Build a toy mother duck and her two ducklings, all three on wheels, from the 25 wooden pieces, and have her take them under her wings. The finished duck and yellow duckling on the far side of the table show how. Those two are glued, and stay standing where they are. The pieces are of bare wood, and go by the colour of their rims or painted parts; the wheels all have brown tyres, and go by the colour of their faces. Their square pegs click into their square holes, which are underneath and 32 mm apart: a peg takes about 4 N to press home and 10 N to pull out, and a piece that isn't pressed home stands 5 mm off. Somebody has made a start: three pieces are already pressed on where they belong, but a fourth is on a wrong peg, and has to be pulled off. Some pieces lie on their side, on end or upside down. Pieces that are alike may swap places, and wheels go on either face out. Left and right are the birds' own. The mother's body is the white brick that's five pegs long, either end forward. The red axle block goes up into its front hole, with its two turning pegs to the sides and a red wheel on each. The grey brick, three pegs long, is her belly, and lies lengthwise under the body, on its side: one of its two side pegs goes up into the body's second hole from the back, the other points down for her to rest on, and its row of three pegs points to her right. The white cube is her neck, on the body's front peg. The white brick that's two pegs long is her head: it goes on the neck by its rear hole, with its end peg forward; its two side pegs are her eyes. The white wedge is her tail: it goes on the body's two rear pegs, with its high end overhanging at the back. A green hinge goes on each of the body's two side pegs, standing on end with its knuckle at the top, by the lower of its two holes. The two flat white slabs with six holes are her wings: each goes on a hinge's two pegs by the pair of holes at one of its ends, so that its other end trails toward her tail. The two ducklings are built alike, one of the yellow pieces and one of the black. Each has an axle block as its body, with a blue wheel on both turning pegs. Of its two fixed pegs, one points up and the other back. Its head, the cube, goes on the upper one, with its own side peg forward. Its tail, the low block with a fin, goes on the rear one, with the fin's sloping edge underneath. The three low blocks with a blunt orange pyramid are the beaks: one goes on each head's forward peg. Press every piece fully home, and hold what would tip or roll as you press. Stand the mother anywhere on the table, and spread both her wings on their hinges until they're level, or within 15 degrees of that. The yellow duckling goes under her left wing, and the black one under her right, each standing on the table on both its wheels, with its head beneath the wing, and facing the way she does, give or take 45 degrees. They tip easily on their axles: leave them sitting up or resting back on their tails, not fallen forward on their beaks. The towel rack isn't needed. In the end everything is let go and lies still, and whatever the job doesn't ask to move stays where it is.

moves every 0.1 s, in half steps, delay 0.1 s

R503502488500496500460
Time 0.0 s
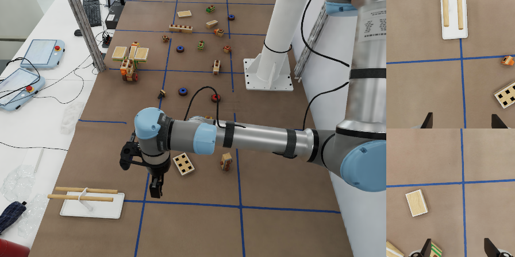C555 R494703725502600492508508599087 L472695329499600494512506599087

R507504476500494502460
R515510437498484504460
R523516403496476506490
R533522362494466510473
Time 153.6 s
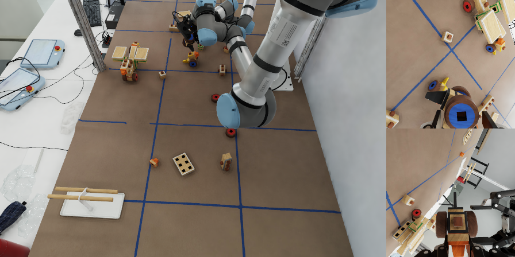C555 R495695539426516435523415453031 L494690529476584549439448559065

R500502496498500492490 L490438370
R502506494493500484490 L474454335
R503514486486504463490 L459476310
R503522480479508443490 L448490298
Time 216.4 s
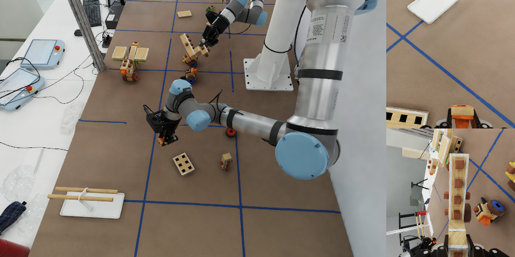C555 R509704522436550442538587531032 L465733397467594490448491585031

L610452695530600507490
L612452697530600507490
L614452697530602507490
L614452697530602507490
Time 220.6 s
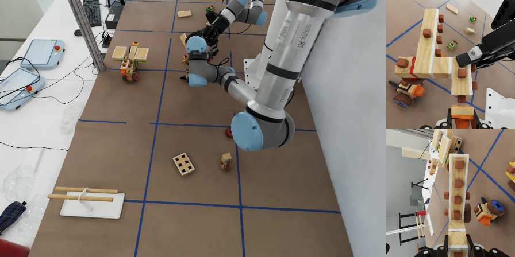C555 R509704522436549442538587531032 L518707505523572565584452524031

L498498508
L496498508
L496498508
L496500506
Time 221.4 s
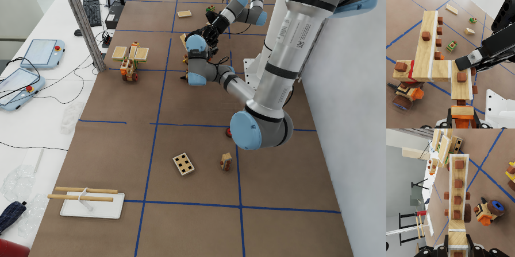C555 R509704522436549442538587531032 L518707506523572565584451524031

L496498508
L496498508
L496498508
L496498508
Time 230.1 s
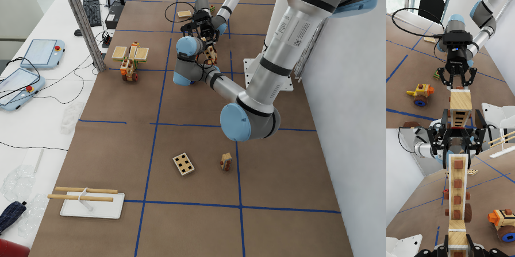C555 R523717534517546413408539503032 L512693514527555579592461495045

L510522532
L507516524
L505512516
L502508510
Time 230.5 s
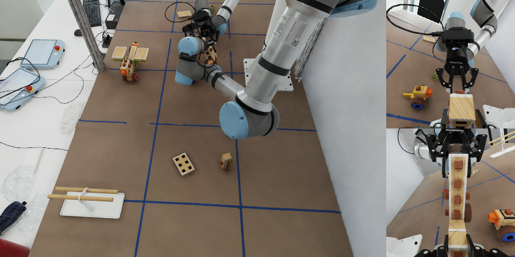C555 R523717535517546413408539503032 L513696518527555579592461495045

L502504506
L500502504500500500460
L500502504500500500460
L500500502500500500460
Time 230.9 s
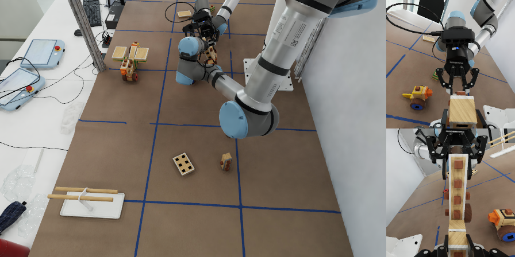C555 R523717535517546413408539503032 L513697519527555579592461495044

hold
L500500500500500500467
L500500500500500500468
R498498498498500500514 L500500500500500500468
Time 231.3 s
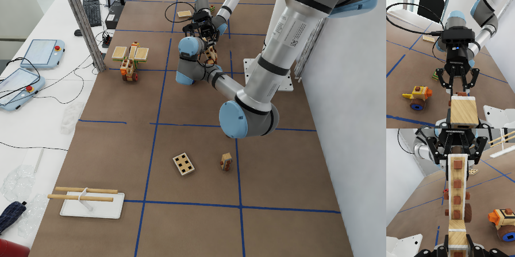C555 R523718535517546413408539503032 L513697519527555579592461495032

R498498500498500500513
R498498500498500500513
R498498500500500500513
R498496504500500500511
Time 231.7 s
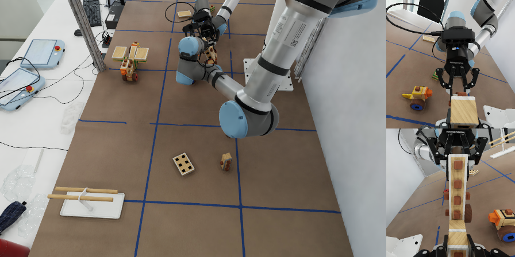C555 R524717535517545413408539502040 L513697519527555579592461495032

R496496510
R493486528
R490478545
R488472581508502500500
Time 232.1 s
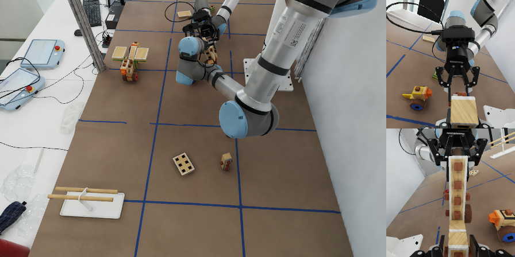C555 R523716536517545413408539502045 L513697519527555579592461495032

R485468609514504499500
R491480649532508496500
R495492676546510494500
R502510700564512491500
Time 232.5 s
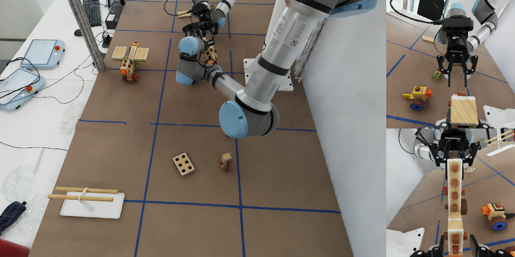C555 R522714547516550415408540506045 L513697519527555579592461495032

R508522714574514488500
R513532722581516486500
R517536727585518486500
R519540729589518486500
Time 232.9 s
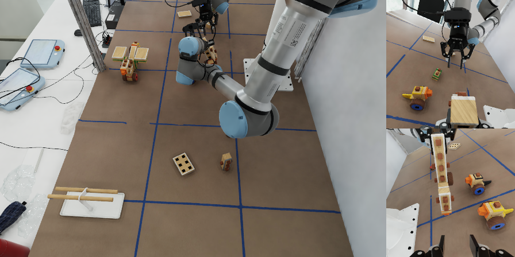C555 R522716571515572432411539523045 L513697519527555579592461495032

R521540731589518486500
R521540733591518486500
R521538735591518486500
R521538735591518486500
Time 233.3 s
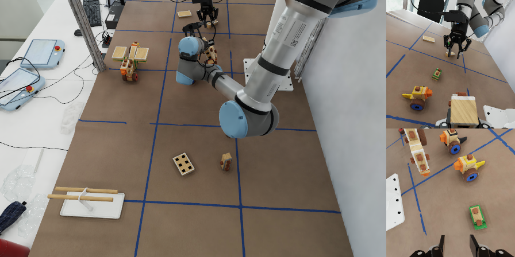C555 R523722598515591462416532543045 L513697519527555579592461495032

R523536735591518486500
R523538731589516486500
R525540725585516486500
R524542701575514486500
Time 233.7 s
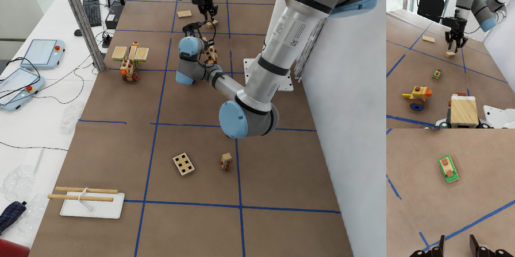C555 R526727626519598497421517559045 L513697519527555579592461495032

R525546677566512489500
R523548635548508492500
R523550599534506492500
R519542563520504495500
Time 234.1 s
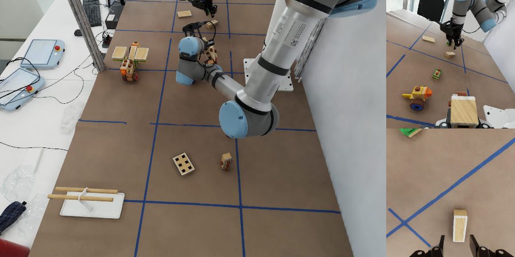C555 R528732647524595522425503566045 L513697519527555579592461495032

R514534539512502497500
R511522523506500498500
R507514514
R504508510
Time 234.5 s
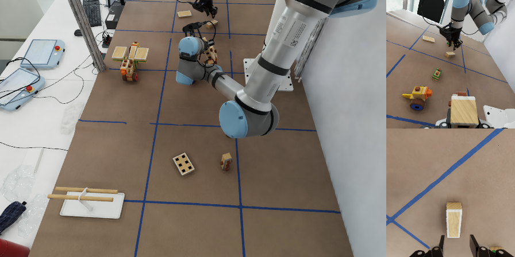C555 R529737652525593528426500567045 L513697519527555579592461495032

R504504506
R504502506
R504502504
R504502504
hold
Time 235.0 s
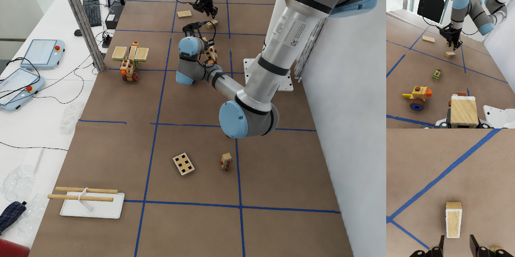C555 R530737653526592528425500567045 L513697519527555579592461495032

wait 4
R504506500
R508514502500500502500
R514530505
R518544509
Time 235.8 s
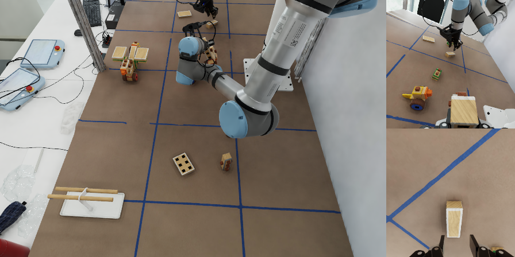C555 R531738654526592528425500566045 L513697519527555579592461495032

R521554513
R521560515
R519558515
R515552515
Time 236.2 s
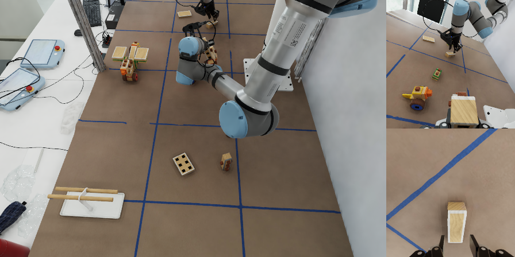C555 R533744655525593528425500566045 L513697519527555579592461495032

R511542513
R508532510
R506522508
R504516506
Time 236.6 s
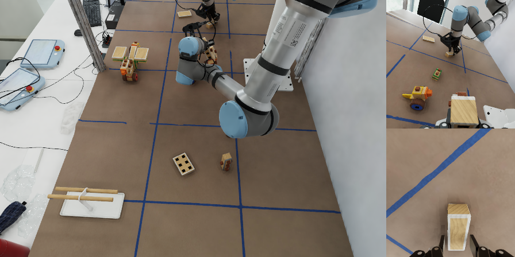C555 R534749656525593528425500566045 L513697519527555579592461495032

R502510504
R502506502
R500502500500502500460
R500500500500502500460
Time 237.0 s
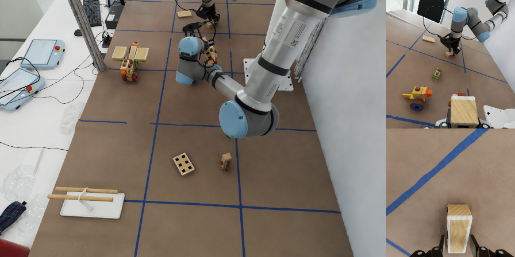C555 R535751657525593528425500566045 L513697519527555579592461495032

R500500500500502500460
hold
R500500500500500500468
R500500500500500500468
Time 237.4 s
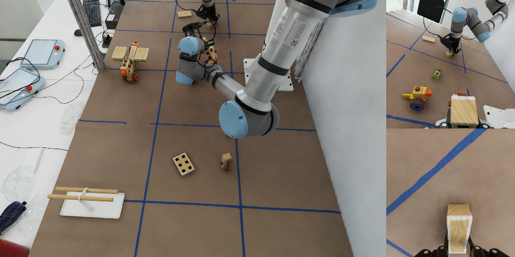C555 R535751657525593528426500567031 L513697519527555579592461495032

R500494500500500500468
R500488500
R498466496
R496446494498500502490
R480426463490498506490
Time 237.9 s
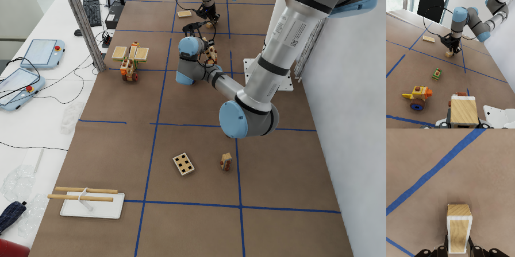C555 R535750657525592529426500567031 L513697519527555579592461495032

R465416434482498509490
R445418389469498514490
R427424353461496518490
R417432322451496520490
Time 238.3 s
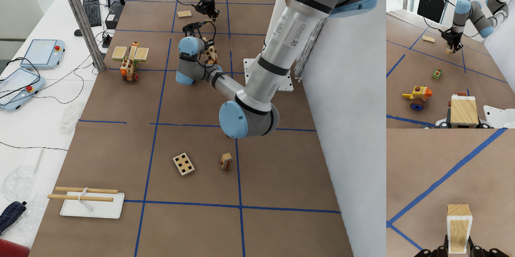C555 R532741650522595523425502567031 L513697519527555579592461495032

R412440302447496523490
R414440292443494523490
R416440286441494521490
R423438283439494519490
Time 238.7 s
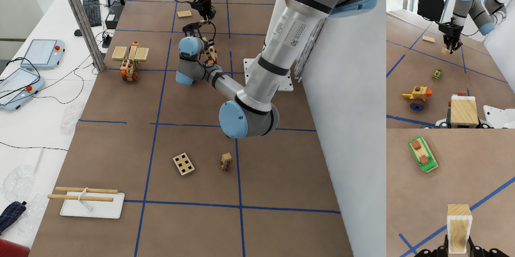C555 R522734628513599502424509564031 L513697519527555579592461495032

R427432283439492517490
R437424283437490517490
R443418282437488515490
R453410282435486515490
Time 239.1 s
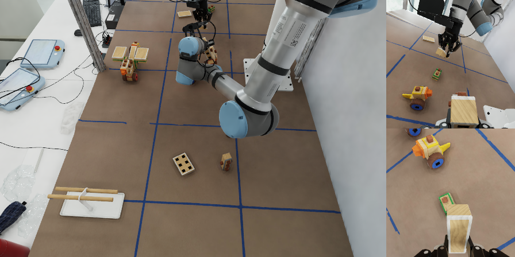C555 R512725598505596474420520557031 L513697519527555579592461495032

R461404284433486513490
R474398285430482511490
R484392287428480509490
R500388290424474510490
